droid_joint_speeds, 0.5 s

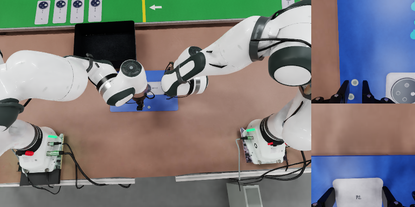R joints 52 25 11 -139 54 178 98, 259 -78 9, 0 28 -96, -100 -1 0, 73. L joints -96 19 22 -137 -18 156 -147, 168 51 44, -2 -3 -100, 100 -1 -2, 23. Camera -158 -8 1029, 31 -1 -95, -4 -100 0

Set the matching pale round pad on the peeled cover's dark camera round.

[0.00, 0.00, 0.00, 0.00, 0.00, 0.00, 0.00, 0.33, -0.06, 0.08, 0.03, 0.03, -0.11, 0.03, 0.06, 0.75]
